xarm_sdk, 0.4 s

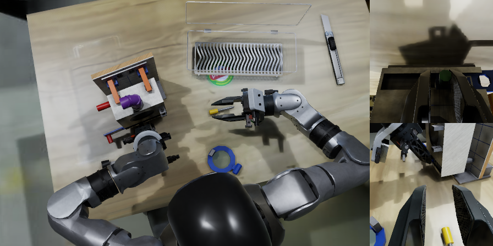R 218 -126 93, 40 91 -14, 92 -40 -1, 25. L 270 46 40, 56 -7 -83, 11 99 -1, 17. Camera 100 19 931, 15 -8 -99, -46 -89 0
right.set_servo_cartesian([217.9, -126.4, 93.5, -176.8, -81.7, 63.1])
right.set_gripper_position(254)
left.set_servo_cartesian([270.3, 45.7, 40.4, -179.6, 34.2, 173.7])
left.set_gripper_position(177)

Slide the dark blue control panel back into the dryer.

right.set_servo_cartesian([218.1, -126.4, 93.6, -176.6, -81.8, 62.9])
right.set_gripper_position(250)
left.set_servo_cartesian([270.9, 32.3, 42.1, -179.6, 34.5, 174.0])
left.set_gripper_position(164)
